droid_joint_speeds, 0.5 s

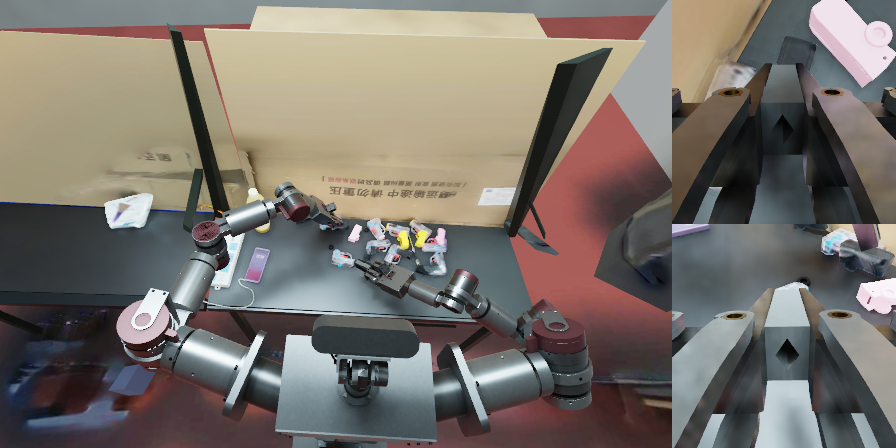R joints 131 -66 -129 -111 34 61 18, 382 -26 97, 53 69 -49, 80 -61 1, 0. L joints 10 82 -7 -48 -85 52 9, 573 56 51, 26 -46 -85, -88 -47 -1, 0. Camera -153 43 1222, 52 2 -85, 6 -100 2

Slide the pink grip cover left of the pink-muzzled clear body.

[0.00, 0.00, 0.00, 0.00, 0.00, 0.00, 0.00, 1.00, -0.02, 0.06, -0.10, 0.29, -0.23, 0.11, 0.57, 1.00]
